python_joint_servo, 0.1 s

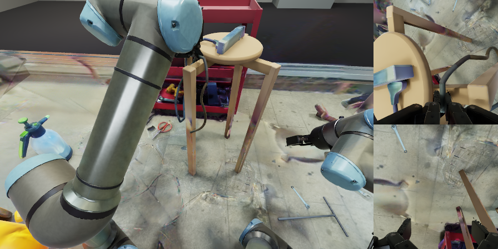R joints 45 -128 111 -96 -70 -41, 377 -335 415, 49 2 -87, -5 100 0, 88. L joints 52 -86 40 -79 -98 -78, 499 63 708, 38 -43 -82, -54 61 -58, 9. Camera -41 71 948, 69 4 -72, 4 -100 -2
right.servo_j([0.782, -2.226, 1.945, -1.678, -1.223, -0.712])
right.gripper.move(0.088)
left.servo_j([0.916, -1.493, 0.691, -1.384, -1.705, -1.365])
left.gripper.move(0.009)

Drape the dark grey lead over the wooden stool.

left.servo_j([0.916, -1.503, 0.713, -1.396, -1.706, -1.365])
left.gripper.move(0.000)
